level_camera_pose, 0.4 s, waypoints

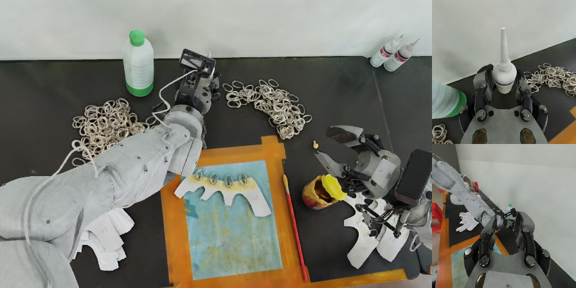R 254 530 207, -88 -12 46, 48 -17 86, 39. L 95 793 468, 29 29 91, 95 0 -30, 42. Camera 885, 14 93 34, 99 -15 0
R563633302412488546548483586039 L524698367529529591595500470042

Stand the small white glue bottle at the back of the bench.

R563633302412488546548483586040 L522705372523528593597501476022
